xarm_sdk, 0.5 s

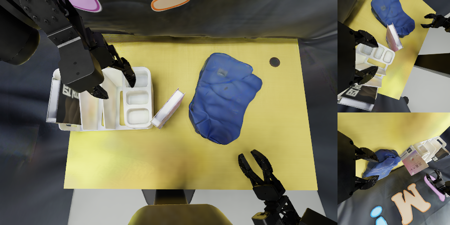R 77 -299 132, 91 37 -21, 36 -40 84, 51. L 292 158 295, -28 -15 -95, -42 91 -2, 72. Camera 159 19 700, 15 -2 -99, -1 -100 2
right.set_servo_cartesian([76.8, -298.9, 132.5, 103.8, -29.6, 105.4])
right.set_gripper_position(412)
left.set_servo_cartesian([292.3, 158.0, 294.9, -179.0, -18.5, -155.3])
left.set_gripper_position(580)

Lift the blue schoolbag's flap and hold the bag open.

right.set_servo_cartesian([67.9, -295.3, 123.7, 101.4, -23.9, 109.5])
right.set_gripper_position(366)
left.set_servo_cartesian([284.1, 128.6, 290.8, -179.2, -14.8, -168.6])
left.set_gripper_position(536)
